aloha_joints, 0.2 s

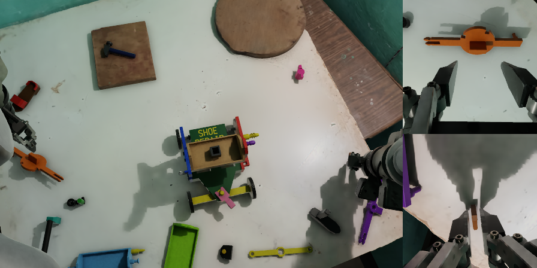R joints 28 33 -85 110 -38 18 -56, 449 -224 14, 25 -1 -97, 6 100 1, 15. L joints 117 63 -9 -69 80 -24 -54, 422 566 105, -18 4 -98, 46 89 -4, 52. Camera 183 140 922, 33 2 -94, 6 -100 0
[2.043, 1.092, -0.152, -1.206, 1.390, -0.427, -0.948, 0.59, 0.481, 0.583, -1.485, 1.927, -0.660, 0.321, -0.983, 0.17]

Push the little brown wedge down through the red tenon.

[2.043, 1.092, -0.152, -1.206, 1.390, -0.427, -0.948, 0.58, 0.481, 0.583, -1.485, 1.927, -0.662, 0.321, -0.982, 0.00]
